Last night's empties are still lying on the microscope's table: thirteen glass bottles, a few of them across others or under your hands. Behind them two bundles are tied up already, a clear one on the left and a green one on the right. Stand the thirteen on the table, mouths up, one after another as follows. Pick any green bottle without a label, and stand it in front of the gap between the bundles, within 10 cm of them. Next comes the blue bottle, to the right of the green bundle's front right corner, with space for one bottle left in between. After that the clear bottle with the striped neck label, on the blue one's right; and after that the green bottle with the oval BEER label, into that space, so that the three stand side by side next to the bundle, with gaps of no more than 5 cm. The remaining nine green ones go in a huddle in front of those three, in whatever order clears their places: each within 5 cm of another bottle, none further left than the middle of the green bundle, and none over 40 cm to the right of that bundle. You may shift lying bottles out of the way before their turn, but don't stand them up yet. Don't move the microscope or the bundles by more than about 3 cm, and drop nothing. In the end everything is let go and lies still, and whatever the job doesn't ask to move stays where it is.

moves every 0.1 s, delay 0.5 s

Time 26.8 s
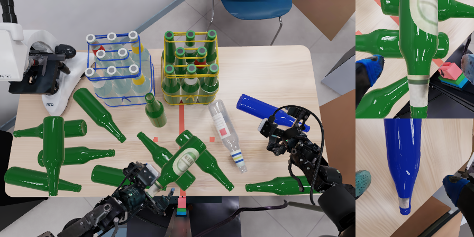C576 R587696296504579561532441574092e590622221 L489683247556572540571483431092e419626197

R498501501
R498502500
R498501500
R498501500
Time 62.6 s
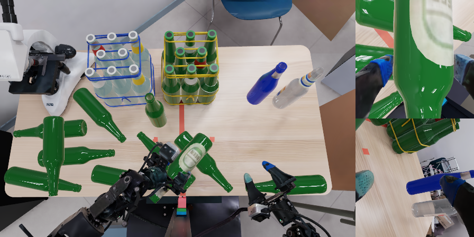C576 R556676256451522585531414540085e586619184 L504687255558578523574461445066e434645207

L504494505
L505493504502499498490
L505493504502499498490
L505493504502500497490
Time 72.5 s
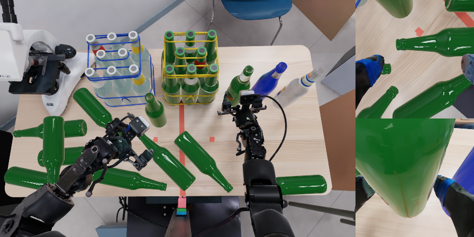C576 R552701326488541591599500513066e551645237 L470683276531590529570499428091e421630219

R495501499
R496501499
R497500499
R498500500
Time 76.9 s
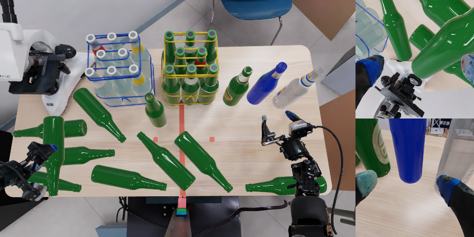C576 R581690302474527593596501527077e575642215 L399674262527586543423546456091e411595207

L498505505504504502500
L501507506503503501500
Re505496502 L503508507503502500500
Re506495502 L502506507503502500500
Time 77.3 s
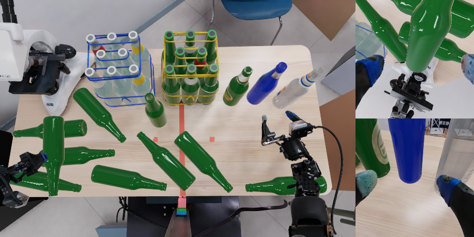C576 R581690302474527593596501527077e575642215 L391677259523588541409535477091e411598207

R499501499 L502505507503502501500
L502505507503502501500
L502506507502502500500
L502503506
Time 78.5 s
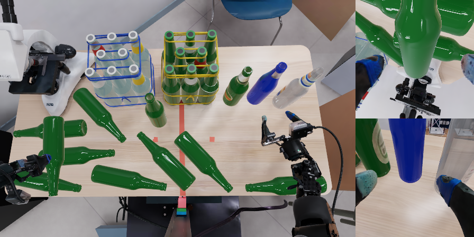C576 R581690301474527593596501527077e577640215 L389682261521588543406530486091e411606208

hold
hold
L503511506501501500500
L506519510
L507521511
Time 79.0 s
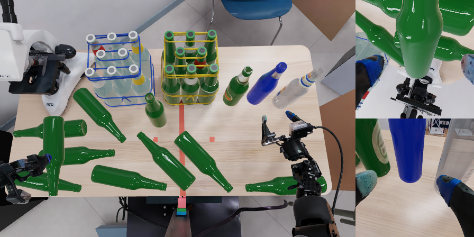C576 R581690301474527593596501527077e577640215 L390682262522588543406530486091e411607208

L502512507
L501509506
L501510505
L502511504
L501509502
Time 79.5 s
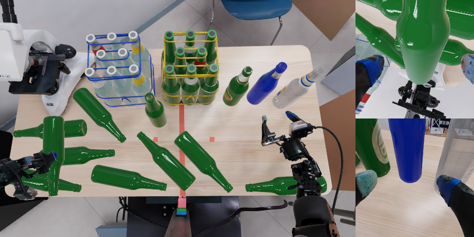C576 R581690301474527593596501527077e577640215 L392688265523587544406531488091e412612209

L500507501
L500507501e501500508
L501507502e501499509
L500507502
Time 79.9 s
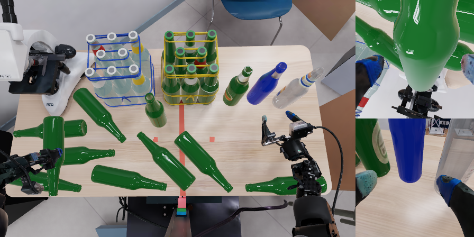C576 R581690301474527593596501527077e577640215 L393692268523586545406531488091e413617212

L500505502
L500503500
L499501498
L499501498
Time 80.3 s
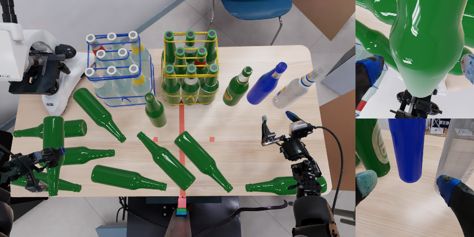C576 R581690301474527593596501527077e577640215 L394695269523587544406531488091e414619214

L498501498
L498501498
hold
hold
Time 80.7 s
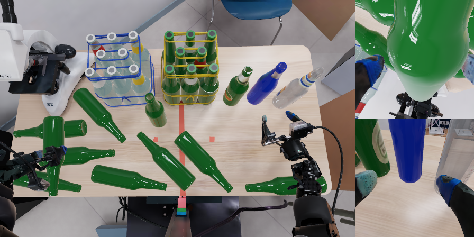C576 R581690301474527593596501527077e577640215 L394696270523587544406531488091e415619215

hold
L499500499500500501460
L499500499501500501460
L501500500501500500460
L500500499500500500460
L500500499500500500460
L500500500500500500460
L501483497498499498490
L503467495497498496490
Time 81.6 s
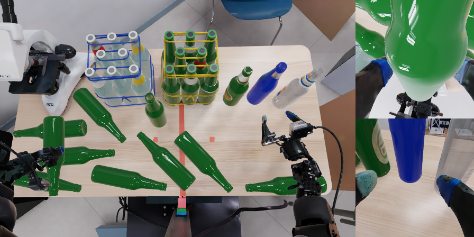C576 R581690301474527593596501527077e577640215 L394696270522586545406531488065e415619215

L511463499495497492490
L521466507494494488490
L518481508497497491490
L505489509502500497490
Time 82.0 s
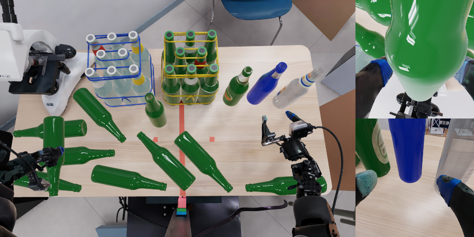C576 R581690301474527593596501527077e577640215 L395695268523588542406532486065e414617214

L498494506
L499495507503499500490
L500495507503499500490
L499495507503499500490
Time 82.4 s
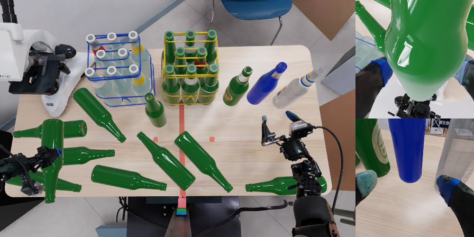C576 R581690301474527593596501527077e577640215 L401685266533588534411541478065e412610211

L500496505
L499497504
L499498502
L500498501
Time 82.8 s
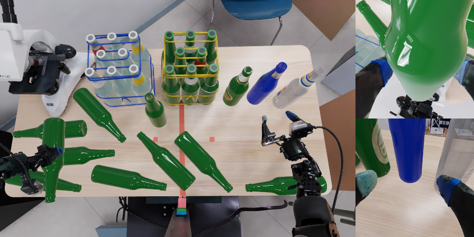C576 R581690301474527593596501527077e577640215 L400685266532588534411541477065e412610211

hold
hold
hold
hold
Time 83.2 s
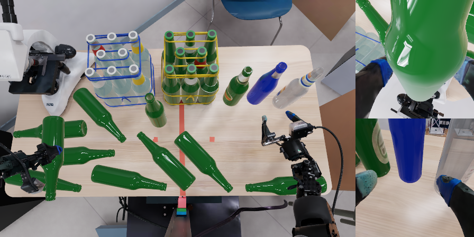C576 R581690301474527593596501527077e577640215 L400684268532588535412541478065e412610211

L516497500495497494490
L530493500490495487490
L538492500490495485490
L537494502491494487490
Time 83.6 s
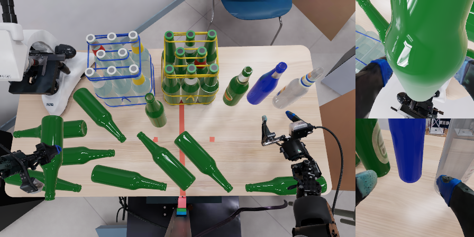C576 R581690301474527593596501527077e577640215 L400683268532588536412541478065e412609211

L526497499493497492490
L526498498492497492490
L533497498491494489490
L531497498493497490490
L531499496492497491490
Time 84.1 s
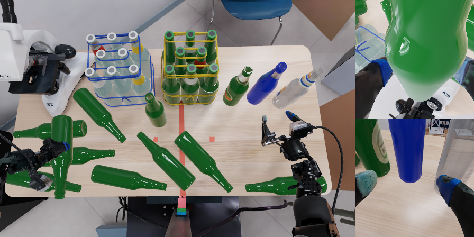C576 R581690301474527593596501527077e577640215 L413681268545585529423553464065e411609211

L535499496490494489490
L535498496492496489490
L534499495492496491490
L537499494491495490490
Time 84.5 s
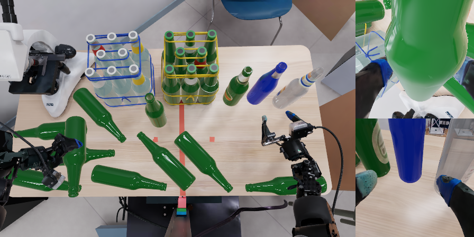C576 R581690301474527593596501527077e577640215 L424680268554581524433558455065e411609211

L537498493492497490490
L536498493492496490490
L539497493491495489490
L539497492491496490490
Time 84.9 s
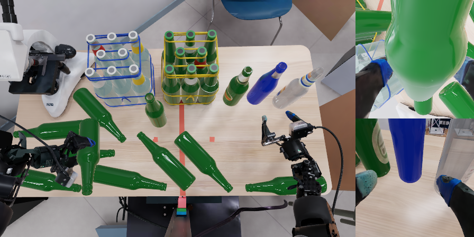C576 R581690301474527593596501527077e577640215 L435679268561576522445560442065e412610211

L539496492492496490490
L541495493491495489490
L541494493491496489490
L541493495492496489490
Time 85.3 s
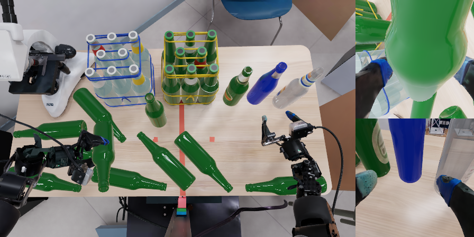C576 R581690301474527593596501527077e577640215 L448678268568570521459560431065e412610211

L541492497493495489490
L542491496493496489490e506518500
L543490497493496489490e507521501
L543489501493495489490
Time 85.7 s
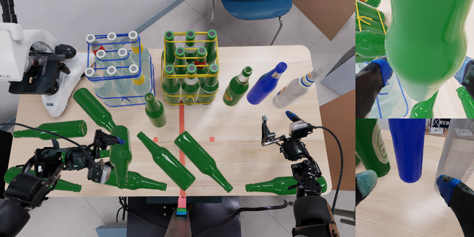C576 R581690301474527593596501527077e577640215 L462677266574564520473556422065e412613211

L544489501493495489490
L531491499496498491490
L530491501496498491490
L534492506495496492490
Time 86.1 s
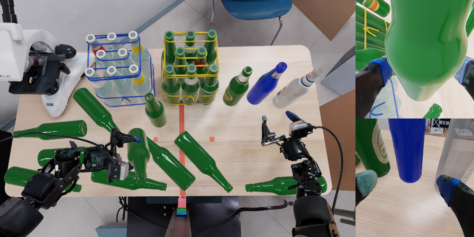C576 R581690301474527593596501527077e577640215 L476675267579557523488551415065e414619212

L543488508495495489490e514519515
L532487505497498491490e509510513
L530490507498498493490
L535492511496496492490
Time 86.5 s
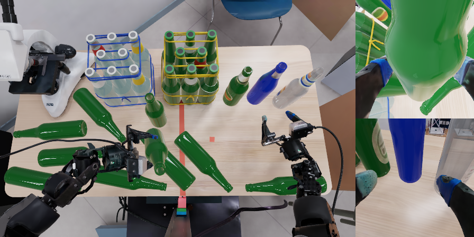C576 R581690301474527593596501527077e577640215 L487673270581552526500545411065e418625214

L542490512496495490490
L529491508498497493490
L528493510497496493490
L533496514496494493490e522513516
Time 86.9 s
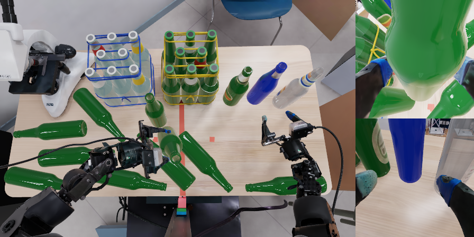C576 R581690301474527593596501527077e577640215 L498672274583548530511539408065e422632218

L540494516496494491490e528515518
L529493509498498493490
L528496511497497494490
L532499515496494494490
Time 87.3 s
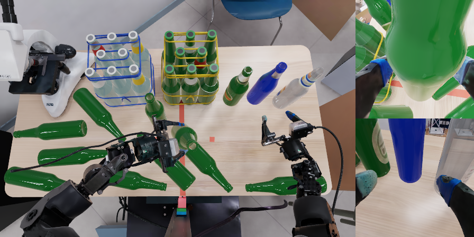C576 R581690301474527593596501527077e577640215 L508671279583544535521532408065e429638223

L539497517495493493490
L529495509497497494490
L528499511497496494490
L532503515496493494490
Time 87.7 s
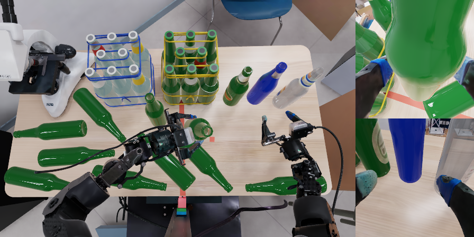C576 R581690301474527593596501527077e577640215 L518672285582542540532525408065e438643228

L538503516495493494490
L529499509497497495490
L524506509497496496490
L524512511497494496490
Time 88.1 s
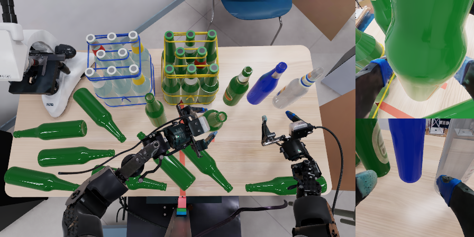C576 R581690301474527593596501527077e577640215 L528675292579541545543516411065e449646231

L526511509497495495490
L523505507499497495490
L516505505500499496490
L512504503501500497490
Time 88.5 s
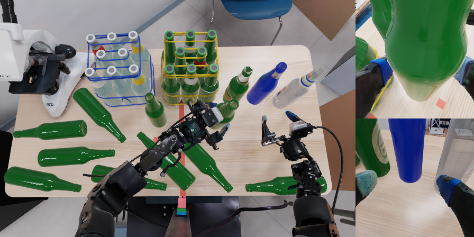C576 R581690301474527593596501527077e577640215 L537680298575542550553508415065e460647235

L511503501
L513500499502501497490e508494507
L513497499502502497490e506494507
L512497499503503498490
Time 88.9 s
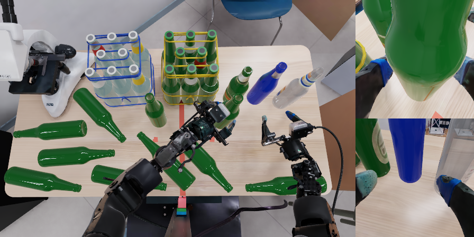C576 R581690301474527593596501527077e577640215 L542687301572543554559501420065e469647236

L511498499502502497490
L511501497501502498490
L510503496
L509501495502503500490
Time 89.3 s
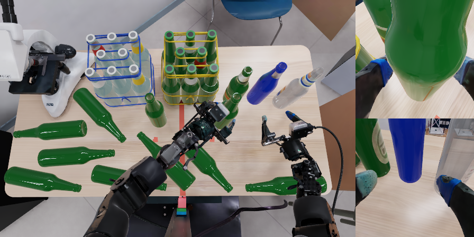C576 R581690301474527593596501527077e577640215 L543691302571544555561500421065e472645238

L507501494502504501490
L506500494
L506500494
L506500494
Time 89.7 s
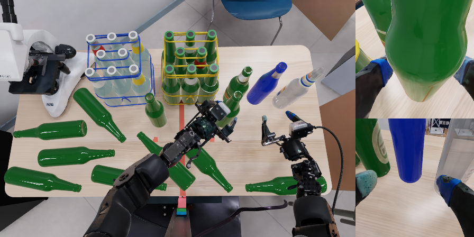C576 R581690301474527593596501527077e577640215 L544691304571541557563498423065e473644240

L506500494
L505500495
L504500496
L503500496
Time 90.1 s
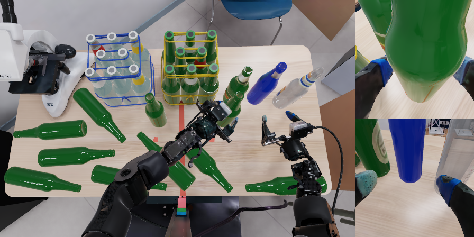C576 R581690301474527593596501527077e577640215 L545691304572541557562500422065e474642242

L502500497
L502500498
L502500498
L501500498
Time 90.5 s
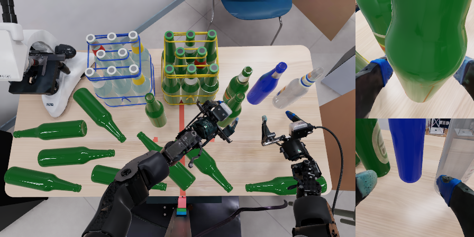C576 R581690301474527593596501527077e577640215 L545691304572541556562500421065e474642242

hold
hold
hold
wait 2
L499500501500500500528
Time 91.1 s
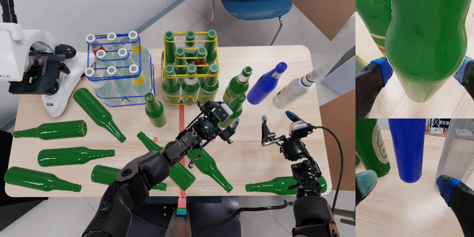C576 R581690301474527593596501527077e577640215 L546691303573541555561500420065e474642242

L499500501500500500528
L499500502500499500522
L498500502501499500505
L498500502
hold
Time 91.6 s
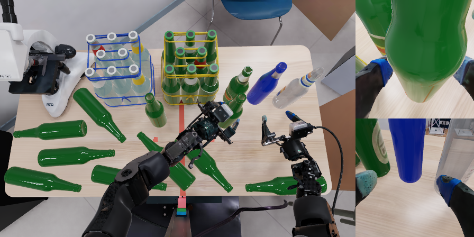C576 R581690301474527593596501527077e577640215 L546691303573541555560500420069e474642242

hold
L489494493
L478488485
L472487480499501503500
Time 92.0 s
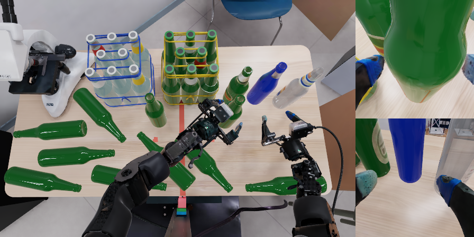C576 R581690301474527593596501527077e577640215 L547691302573540555560499420091e472643242

L472487480498503505500
L477487483499503504500e468504486
L473491484499503506500e471502485
L470494483497504508500
L466494485497504510500
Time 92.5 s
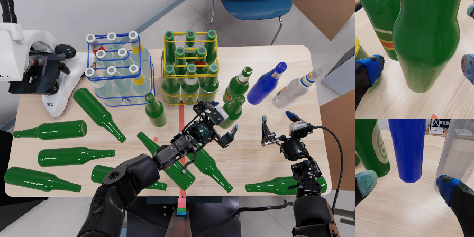C576 R581690301474527593596501527077e577640215 L539688298572543555561500420091e462644239

L481495491499503505500
R487503495496497498500 L481495492499503506500
R475506491492495496500 L472498489497504510500
R469507488490493496500e509492484 L466497489498504511500e477491492
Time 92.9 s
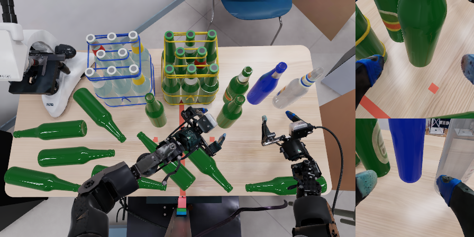C576 R581690301474527593596501527077e577640215 L528685290569552550557504418091e449645235

R469505487490493496500e510491486 L467497488498504511500e479491491
R467505486489492495500 L467498487498504512500
R467506486489493496500 L468499488498503512500
R467504485490494496500 L468499489498503512500
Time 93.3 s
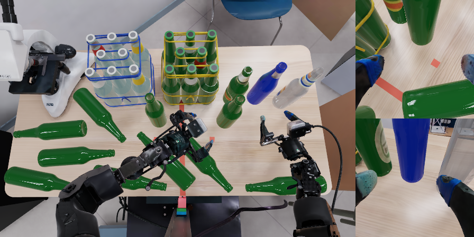C576 R576691300472533590595499530077e578639213 L517685285565562544552506415091e440642233

R467503485489494496500 L466498490498503512500
R467503485489494497500 L467498491498503512500
R467501485490494496500 L467499491498503512500
R466501483489494496500 L466499492498503512500
